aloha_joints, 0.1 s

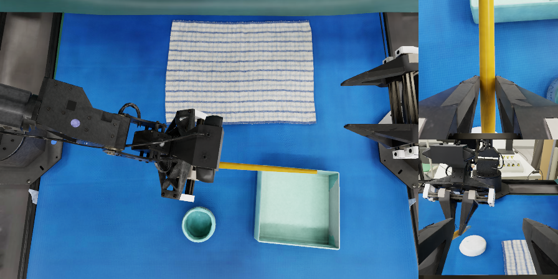R joints 0 -56 71 1 -16 -2, 2 -184 284, 0 100 1, 100 0 2, 59. L joints -8 1 29 -1 20 1, -65 13 131, -9 -63 -77, -99 14 0, 12. Camera -137 12 666, 22 2 -98, 1 -100 -1
[-0.143, 0.016, 0.505, -0.020, 0.349, 0.015, 0.20, 0.007, -0.971, 1.231, 0.015, -0.271, -0.037, 0.99]

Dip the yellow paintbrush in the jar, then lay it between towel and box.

[-0.097, 0.166, 0.310, -0.024, 0.498, 0.017, 0.00, 0.007, -0.971, 1.231, 0.015, -0.271, -0.037, 0.99]
